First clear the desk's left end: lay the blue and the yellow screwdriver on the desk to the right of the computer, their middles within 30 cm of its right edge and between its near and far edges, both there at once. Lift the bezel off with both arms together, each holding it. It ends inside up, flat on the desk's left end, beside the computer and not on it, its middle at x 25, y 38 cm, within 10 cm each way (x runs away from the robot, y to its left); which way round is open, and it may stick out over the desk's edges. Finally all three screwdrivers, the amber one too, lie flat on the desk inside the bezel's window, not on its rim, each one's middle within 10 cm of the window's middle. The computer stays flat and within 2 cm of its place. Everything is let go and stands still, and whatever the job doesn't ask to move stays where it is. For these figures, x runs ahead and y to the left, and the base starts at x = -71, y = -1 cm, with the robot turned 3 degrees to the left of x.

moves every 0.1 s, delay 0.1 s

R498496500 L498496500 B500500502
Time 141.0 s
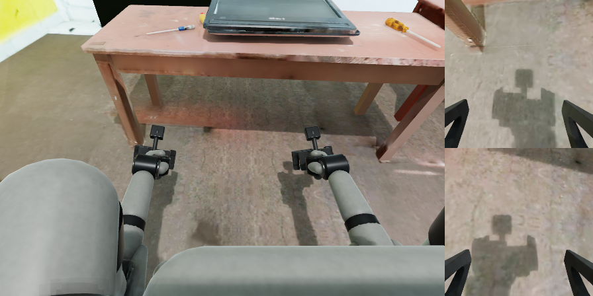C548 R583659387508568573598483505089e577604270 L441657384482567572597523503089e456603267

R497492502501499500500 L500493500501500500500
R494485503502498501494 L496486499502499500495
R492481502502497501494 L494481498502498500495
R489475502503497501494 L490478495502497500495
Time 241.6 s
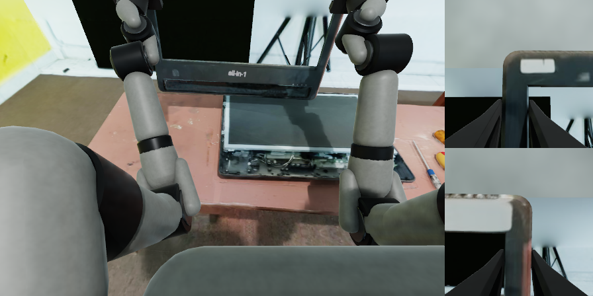C548 R570521398505467594600501495025e567592288 L455520405505454589600501494025e477589292

R494495497505501499490e485504499 L494495497505501500490
R494495497505501500490e482504499 L492495497505500499490
R495496498504501500490 L495494497505501500490
R496496498504501500490 L496494498504501499490
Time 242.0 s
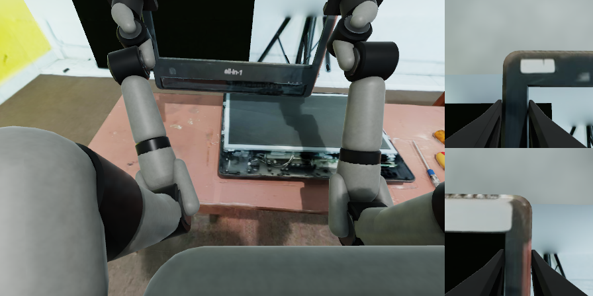C548 R568520397505462592600500495025e563594288 L453519405505449586600500494025e477589292

R497495497504501500490 L494494497504500500490
R496494497504501500490e487502499 L495494498504501500490
R498496498503502500490e485501500 L497495498503501500490
R500496498 L499494498
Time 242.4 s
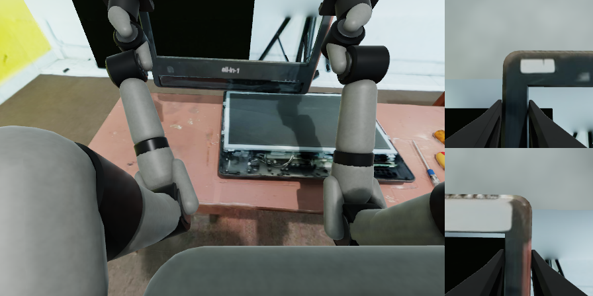C548 R565520397505458591600500495025e560594287 L450519404505446584600500494025e476589292

R501496498 L502494498
R501496499 L502494499
R501495499 L502494499
R502495498 L501494499
R502495498 L502494499
R501496499 L502494498
R501496499 L501494498
R502495498 L501494499
R501495498 L501495499
R501496499 L502494498
R502496499 L501494498
R501495498 L501495499
R501495498 L502495499
R501496499 L502494498
R502496499 L501494498
R501496499 L501495499
R502496499 L502495499
R502495498 L501494498
R502495498 L501494498
R501496499 L501494499
R501496499 L502495499
R502496499 L502494498
R502496499 L501494498
R501495498 L501495499
R502495498 L502495499 B501505498
R501496499 L501494498 B502510496
R501496499 L501494498 B502514495
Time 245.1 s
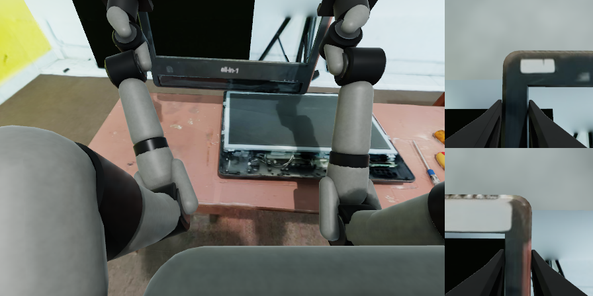C548 R565520397505458591600501494025e558595287 L450519404505446584600500494025e476589292

R501496498 L501494498 B503518495
R501496498 L501495499 B503519495
R502496499 L502495499 B504519495
R502496499 L501494498 B504519495
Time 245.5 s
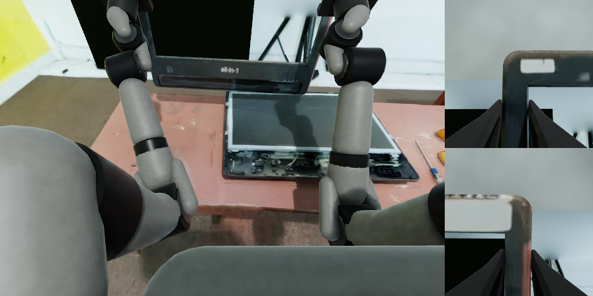C548 R564520397506458591600501494025e557595287 L449519406506446584600500493025e475589293

R501496499 L501494498 B504519494
R501495499 L501495499 B503519494
R502495498 L502495499 B503519494
R502495498 L501494498 B503520494
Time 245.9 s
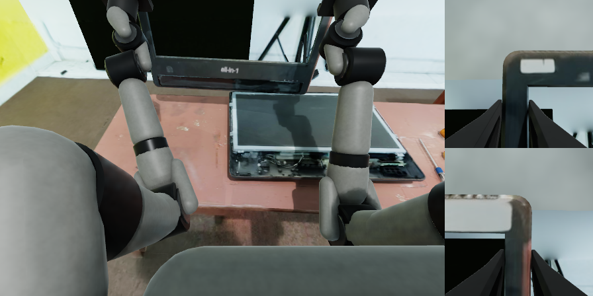C548 R567521393506458591600501494025e561596283 L453520401506446584600500493025e478591289

R501496499 L501494498 B504520495
R501496499 L502494498 B504520495
R502496499 L501494499 B504519495
R502496499 L501495499 B503519494
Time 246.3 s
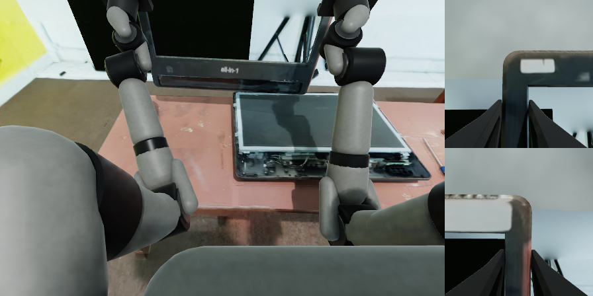C548 R566525398506458591600501494025e560600289 L452524407506446584600500493025e477594295

R501496498 L502494498 B503519494
R502495498 L501494498 B503519494
R501496499 L501495499 B504519494
R501496499 L502495499 B504519495
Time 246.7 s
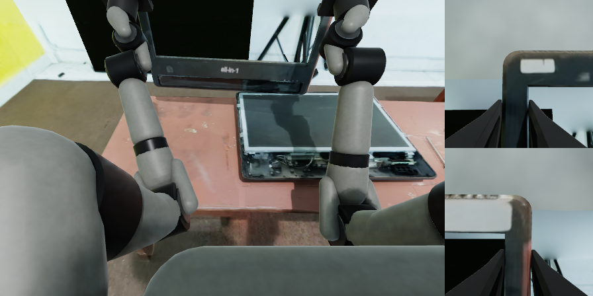C548 R562519398506458591600501494025e555594289 L447518407506446584600500493025e472589295

R502496499 L501494498 B504519495
R501496499 L501494498 B503520495
R502496498 L501495499 B503520494
R502495498 L502495499 B502515496
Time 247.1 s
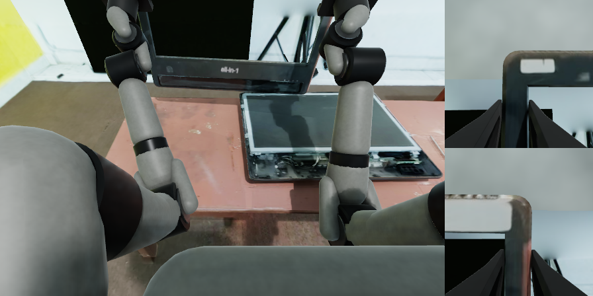C547 R558521398506458591600501493025e552596288 L444520407506446584600500493025e469590294

R501495499 L501494498 B502510498
R501496499 L501494498 B502505499
R501496499 L502495499
R502496499 L501495499
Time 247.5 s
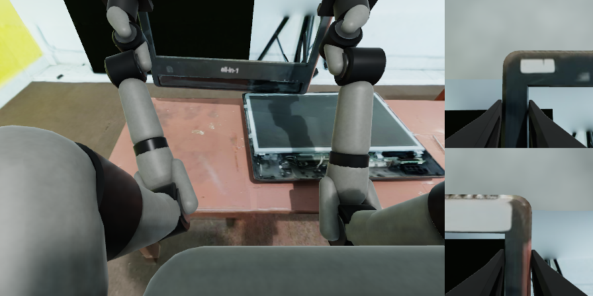C548 R563521397506458591600501494025e557596287 L449521406506446584600500493025e474591293

R502496498 L501494498
R501495498 L501494498
R496496500501500500506 L496494498502500500506
R490496501 L490495498
R479496502502500500500 L477494497502499500500
R470495504502499500500 L467493496503499500500
R467494504e478496504 L464492496503498500500
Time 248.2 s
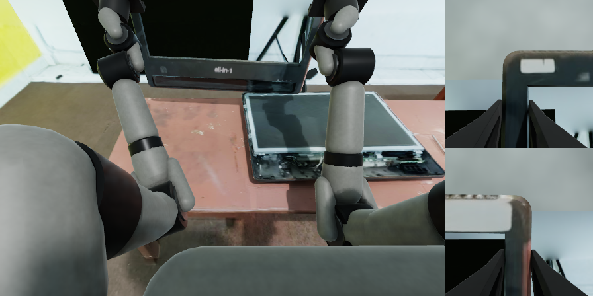C548 R557522398505458590600501495025e555596288 L442521405505445584600500495025e472590294

R467493504503499500500e474495504 L465492496503498500500
R470494503503499500500 L469491495503499500500
R470497504 L470493497502500501500
R468497504502500500500 L468494497503499501500
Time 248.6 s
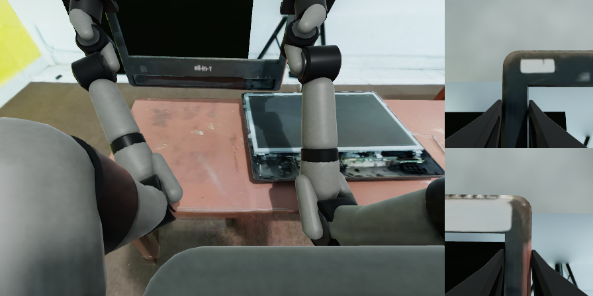C548 R542521400502456590600500498025e547594289 L427521404502444583600500498025e467588295

R469495504502499500500e474493502 L466491496503499501500
R469495504503499500500e471493501 L468492496503499501500
R468498505 L467492495503498501500
R469498504502500501500 L468495496503499501500
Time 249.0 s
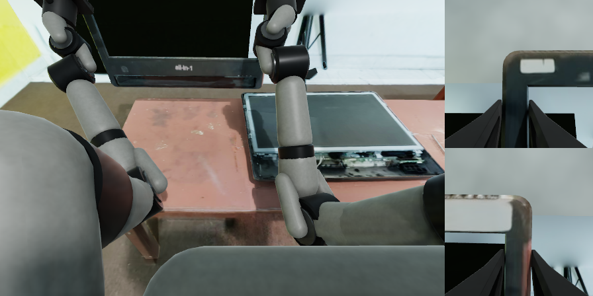C548 R526522403499454589600500501026e538592290 L411522404499443582600500501025e460583297

R470500504502500501500 L467498496503499500500
R469500504502499501500e479491500 L467497495503499500500
R471501503502499501500e478492499 L470496495503499501500
R472507502502499501500 L471501495503499501500
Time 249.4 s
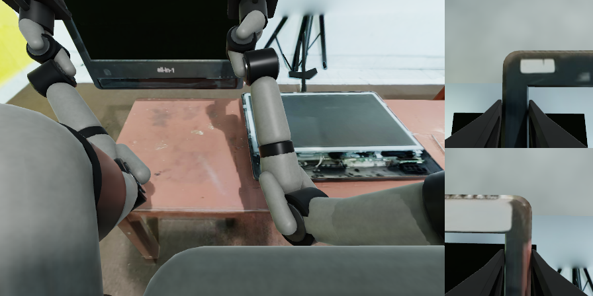C548 R513525405497453588600500503026e534590291 L399524403497442581600500503025e455579298

R472512502503499501500 L471506494504499501500
R481508501 L478505495503499500500
R487511497503501500500 L484509493503500500500
R489516493504501500500e493504491 L488512490506501501500
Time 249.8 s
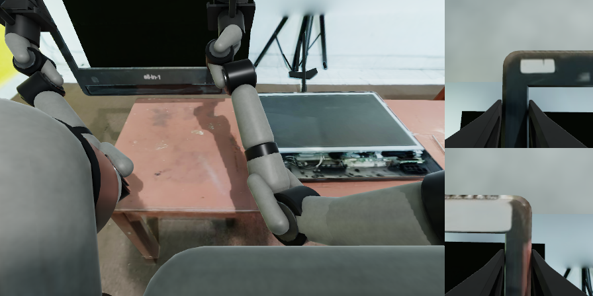C548 R502531405495450587600500506025e529589289 L388531401496440580600500505025e449576298

R495524490504501500500e494510486 L492519487506500501500
R499527488504500501500 L496524485505500501500
R501524485505500500500 L500519483507500500500
R502521484506501500500 L500519483507500499500
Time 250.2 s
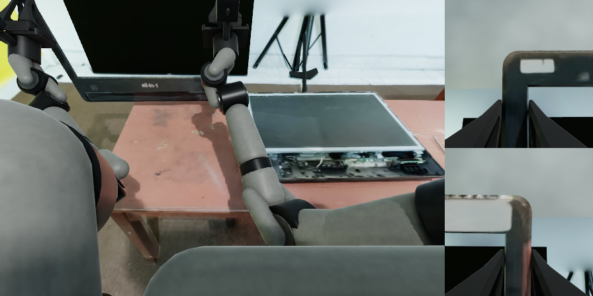C548 R501541401496445583600501506025e528593285 L386539396497434575600501505025e448577297

R503515484506501500500e494509485 L501515484506500500500
R503511486505501500500e490507485 L500511484506500500500
R501509491503501500500 L500506488505501500500
R502507494 L501503492503501500500
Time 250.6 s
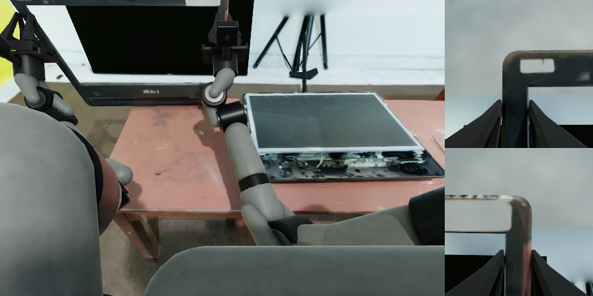C548 R500544395496438578600500506026e528596281 L386544391497429570600501505025e449579296

R503504498500501501529 L502502496
R504503500500501501529e495500496 L502502498
R503502500500501500519e496499497 L503501500
R502499500 L502501500
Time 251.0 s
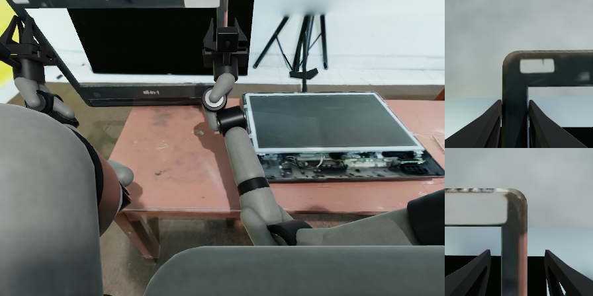C548 R501547394497438578600501505052e527597279 L385544390496428569600500505025e450579295

R500496500 L502501500
R500496500 L503499499
R500496500 L503499499
R501496494499500500500 L503500500
R502496488 L503501500
R510496482496499500500 L503500500
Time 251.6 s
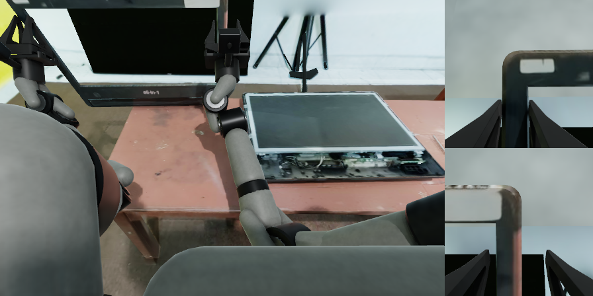C548 R503545392498438579600503504053e526598276 L385545390496428569600500506025e450579295

R519500481492499499500e499515470 L503500500
R530501487492498499500e500513473 L502501497
R519502495496498499500e506507489 L503501497e502504498
R506501499e513504501 L503501499e501502498
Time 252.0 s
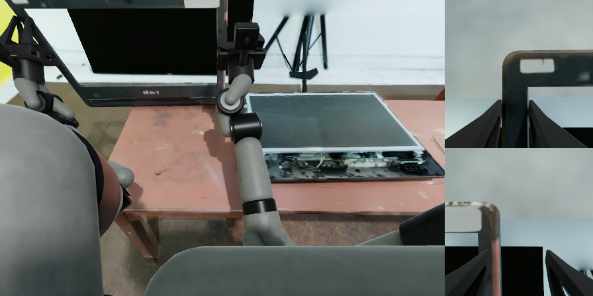C548 R510545387496445583600502506053e527602269 L385544389496428569600500506025e450580295

Re515502505 L503501500e500500499
R515498500497500500500 L503502498
R515498500497500500500e508503498 L503502498e502504498
R511497499e511502501 L503501499e501502499
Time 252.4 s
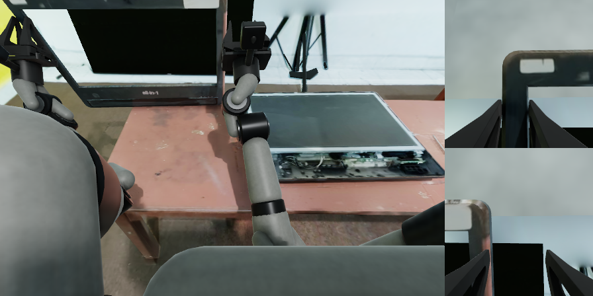C548 R515544386496446584600502506053e531604269 L385545388496427569600500506025e450581294

R513499499497498499500 L503501498
R513499500497499499500e509503498 L503501498e502503498
R525496499498500500500 L503503493
R515499500e510502499 L503503494e505509495
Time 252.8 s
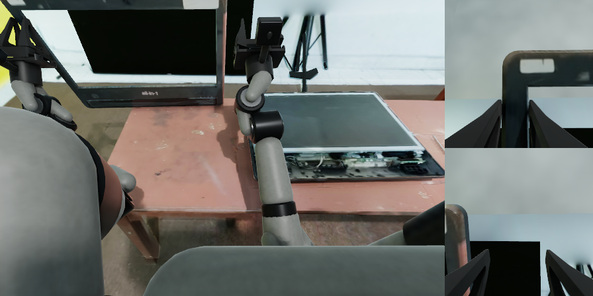C548 R519545387494450586600502508053e535606268 L385544386496427568600500506025e451583293

R524499500496500499500 L503505491
R529499500494499499500 L504506488499501500500
R526495499497499500500 L503506491
R522500499496499500500 L504509488498501500500
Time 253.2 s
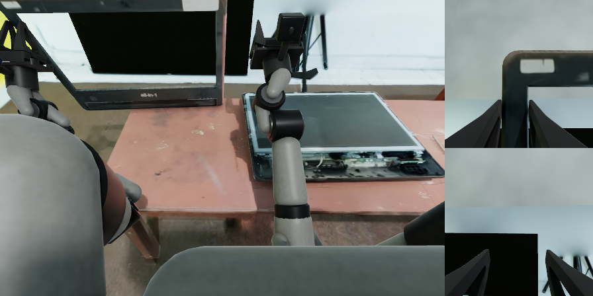C548 R531543386494454589600502507053e538607267 L385545382496427568600501506025e453588290

R528505500493499500500 L505510481497502500500
R539506500492501500500 L504515476497501499500
R522501499496500500500 L504513486
R520502499496500499500 L505515485498501499500
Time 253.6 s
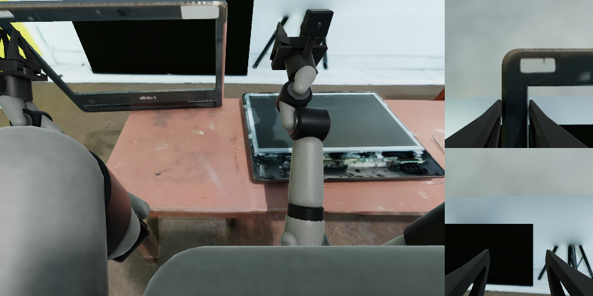C548 R540546387494463593600502508053e539608267 L385547374496428570600501507026e456594285

R529506500493499499500 L505517479497502499500
R539505499492501500500 L504523474497502499500
R521500499496500500500 L504517484498502500500
R520498499496499499500 L505519484497502500500
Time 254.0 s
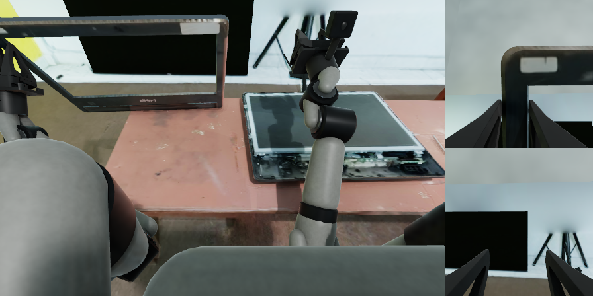C548 R553550387495472596600502506053e541608267 L385551365495429571600500507026e460600279

R528501499494499499500 L506522478496502500500
R538501498494501499500 L506529472496502499500
R519499500496499500500 L505521484497502499500
R520499500496500500500 L505522485497502499500
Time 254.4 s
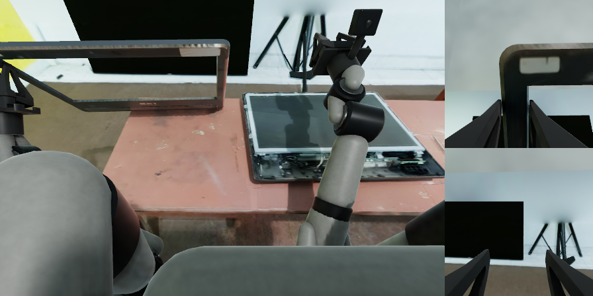C548 R564552387495480598600502506053e543608269 L385557356495431573600501507026e463604273

R526500499494499500500 L505525480497502500500
R537501498493501499500 L506532475496502499500
R520497499497500499500 L505523484497502499500
R519497500497499500500 L505524487497502499506
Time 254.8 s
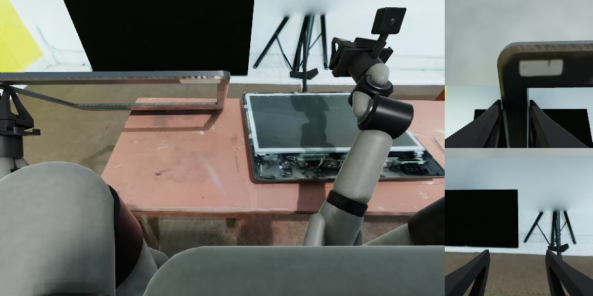C548 R575555387496489599600503505053e546606272 L386565348495434575600500507026e466607267

R527501500494499500500 L505526483498502500500
R537502500493501499500 L506532478497502500500
R518498501496499499500 L504522485
R519501501495499499500 L504522487
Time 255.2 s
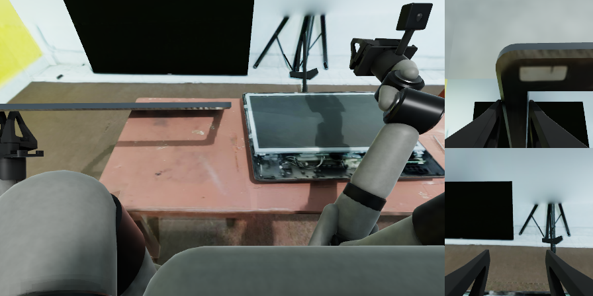C548 R587555387496496600600502504053e551605276 L386575341495436577600500506026e469610262

R527504501493499500500 L505526485499501501500
R538504500492501499500 L504532482498501500500
R519499501496499499500 L503523488
R519498501496500500500 L503521490498501500500
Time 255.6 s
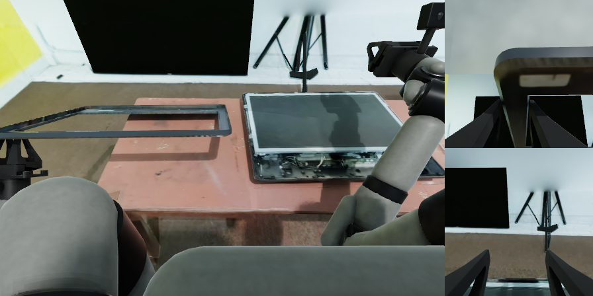C548 R598558387497506600600502503053e558602279 L387584335495438578600500506026e470611258

R528503501494500500500 L504524489
R538504500492501499500 L504531487498501500500
R522500501495499500500 L503522491
R521498501496499500500 L503516493
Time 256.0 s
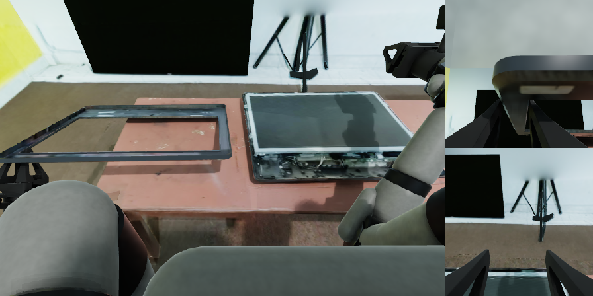C548 R609560387497515599600502503053e566599282 L387595331495440580600499506026e470611256

R528502501494499500500 L503519493499501501500
R538504499492501499500 L502524493
R522499500495500499500 L502515495
R522498500496500499500 L503513497499501500500
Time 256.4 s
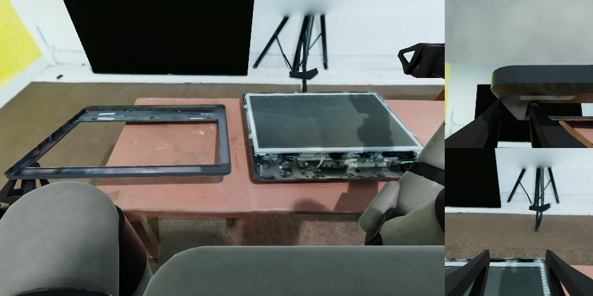C548 R621562387497524597600501503053e575594283 L387604328494442582600499506026e469611255

R530503500494500500500 L503514497
R540504498492502500500 L503518496499501501500
R524498499495501499500 L502511498
R523497500496500499500 L502507499
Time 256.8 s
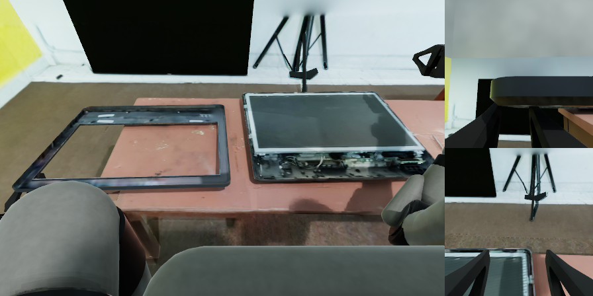C548 R632565388498532595600502502053e583589284 L387611326494444583600500507026e468611254

R531502500493500499500 L502510499
R540503498492501499500 L502513500500501500500
R527496498496501499500 L502506501e494500495
R526495498496501498500 L502505501e494500494
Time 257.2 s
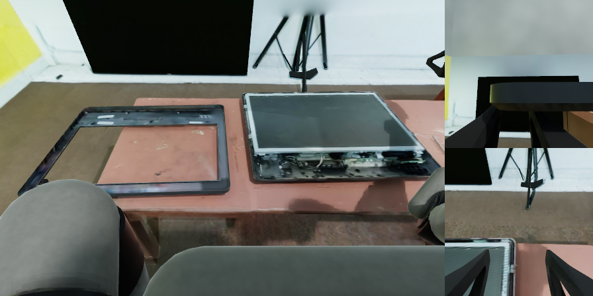C548 R642568388497541591600503501053e590583285 L387615326495445583600500506026e466611255

R531500500494501499500 L502508499
R539502499492501499500 L501511497
R522497500495500498500 L502507499
R523496500496500498500 L501503501500501500500
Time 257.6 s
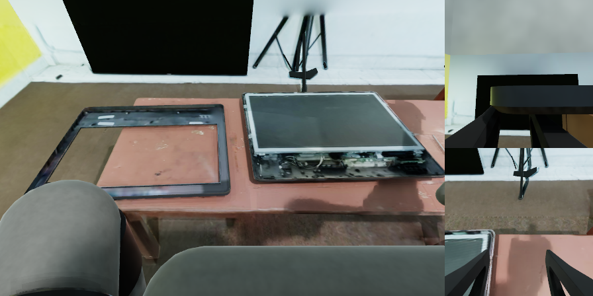C548 R655570387499548588600503499053e597574286 L387618325495445583600500506026e463611254

R529500501494500499500 L502501501e495500494
R534501499493500499500 L502502501e495500493
R527494500495500498500 L501501499500500500527
R522493500496500498500 L501500499500500500527
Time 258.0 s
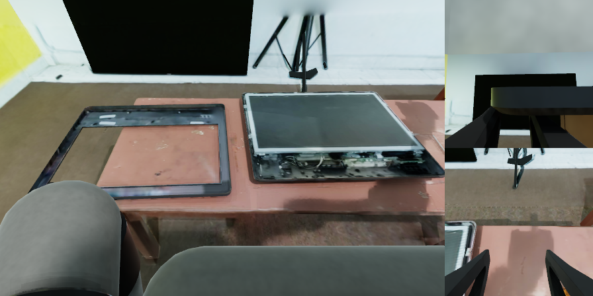C548 R667573387500556583600502499053e602563288 L387620326496445584600500505035e462611252

R512494500 L502511489497500499517
R505493499 L503519479493500500500
R502495500 L503516483494501500500
R502496500 L502515484495500499500
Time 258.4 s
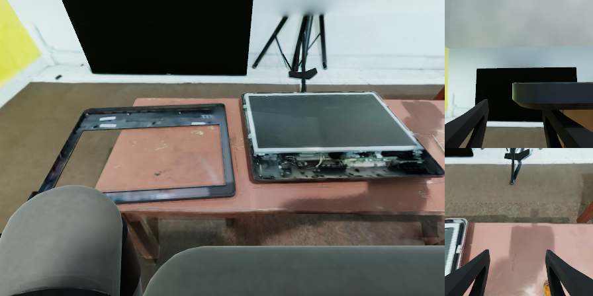C548 R670573387500558582600502499053e603556289 L387626320495451587600500506051e462612248

R501496500 L503516485495501499500
R501496500 L494516477494501499500e492500477
R501497500 L484512471493501499500e485498474
R501497500 L479508470493500500500
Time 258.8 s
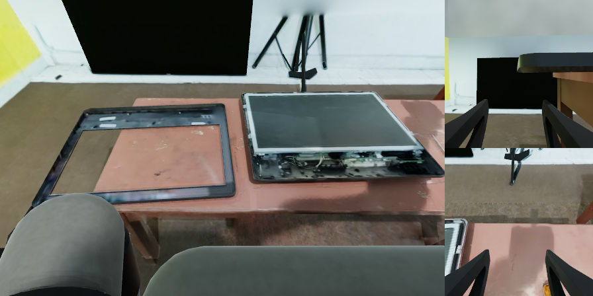C548 R670572387500558582600502499053e603556289 L385630313496459591600501505051e460612242

R501497500 L487506481496500499500
R500497500 L489505484497501499500
R501497500 L491505486498502499500
L492504486498501499500
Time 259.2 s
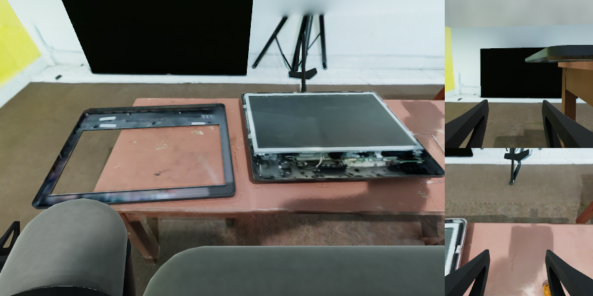C548 R670572387500558582600501499053e603556289 L379632306495463593600501506051e456611238

R500498500 L494503488498500499500e492496488
R500497500 L496502491e492496488
L496503491498501500500
L497502494
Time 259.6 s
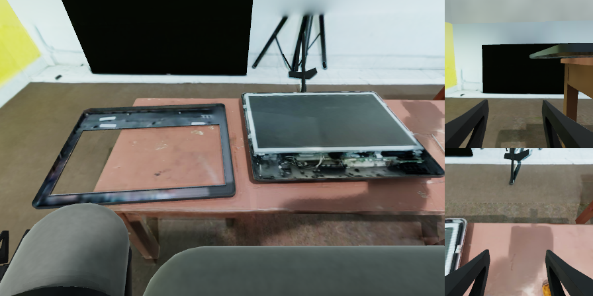C548 R670572387500558582600501499053e603556289 L375633301495467594600501506051e453610234

L497502494
L498502494499501499500
L498500495e496497492
L500500496
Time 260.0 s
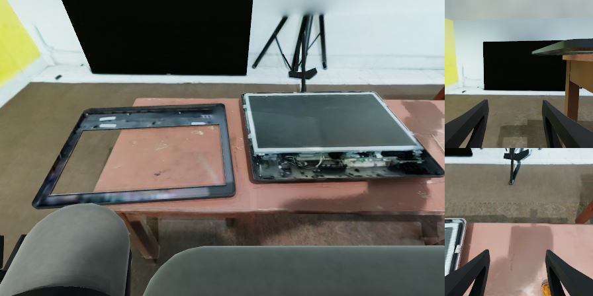C548 R670572387500558582600501499053e604556289 L373634299494468595600501506051e451609234

L501501498
hold
L502499501
L502499500
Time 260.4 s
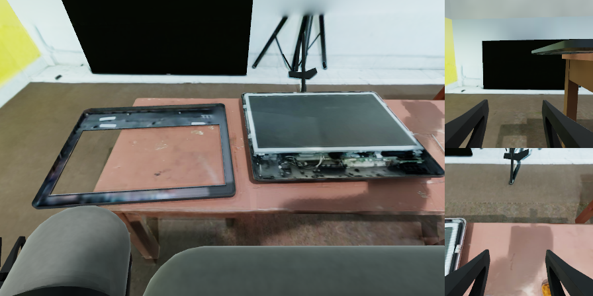C548 R670572387500558581600501499053e604556289 L373634298495469595600501506051e450609232

L502499501
L502499501
L502499501
L502499500
L502499500
L502499500
L502499501
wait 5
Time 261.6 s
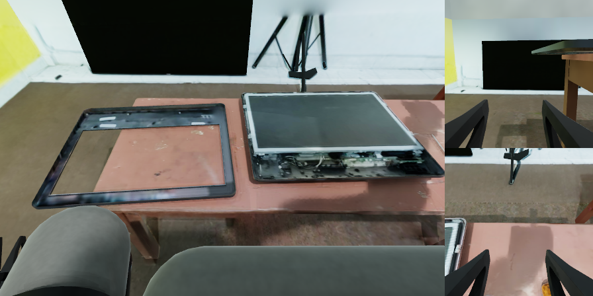C548 R670572387500558581600501499053e604556289 L373635298495468595600500505051e450609232

hold
R500509495498500500500e499506498
R501532481493501501500e498525493
R502559460488502502500e495546484
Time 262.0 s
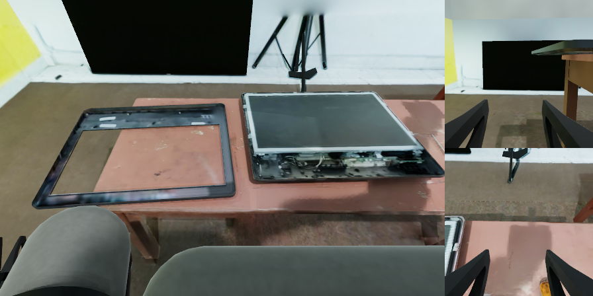C548 R670573386501560580600499499053e603559288 L373634298495468595600500506051e450609232

R505578438484505503500e491560474
R502581427483507503500e487562467
R502565430486507502500e487551467
R501539451491505502500e490532477
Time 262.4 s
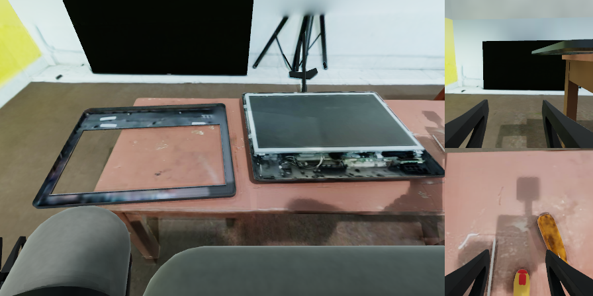C548 R674603357507577563600498491053e601579278 L373635298495468595600500506051e450609232

R499516480497503502500e495512490
R498500498
R499497501
R498498501
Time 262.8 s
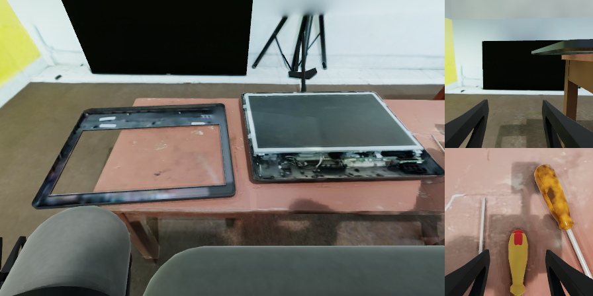C548 R674607352508580560599499489053e599585273 L373635298495468595600500506051e450609232

R498498501
hold
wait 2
R499502500502498500500
R500505500503496500500
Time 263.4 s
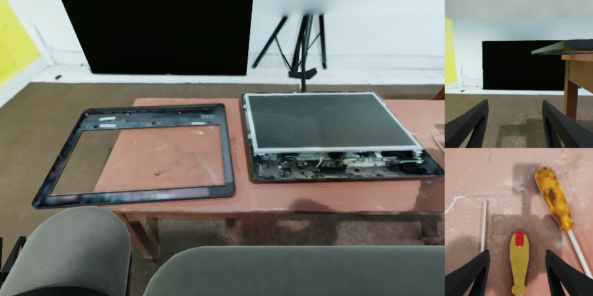C548 R673606352507579561599500489053e599585273 L373635298495468595600500506051e450609232

R500507499502496500500
R500508499502497500500
R501509499503497500500
R501510499502497500500
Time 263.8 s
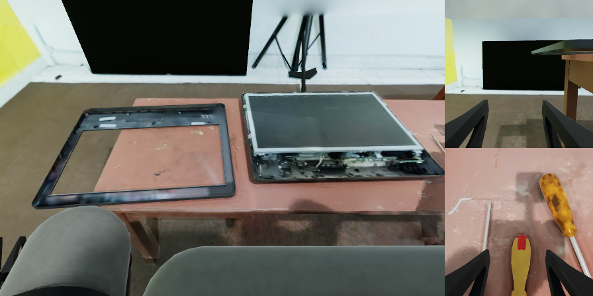C548 R673607353504575566600500494053e598586272 L373635298495468595600500506051e450609232

R500511498502497500500e503502492
R500509499502496500500e503502491
R502509496501497499500
R504506497502497499500
